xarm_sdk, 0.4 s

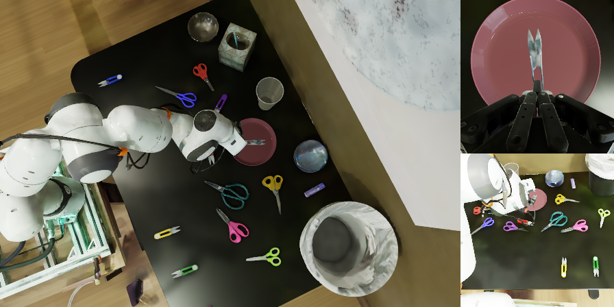R 674 -41 26, 31 -15 -94, -43 -90 1, 0. Camera 559 -240 1414, 4 12 -99, 93 -37 -1
arm.set_servo_cartesian([674.3, -40.6, 25.8, 179.7, -20.3, -25.4])
arm.set_gripper_position(4)

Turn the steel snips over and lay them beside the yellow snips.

arm.set_servo_cartesian([673.3, -40.6, 25.0, 179.6, -20.3, -25.4])
arm.set_gripper_position(408)
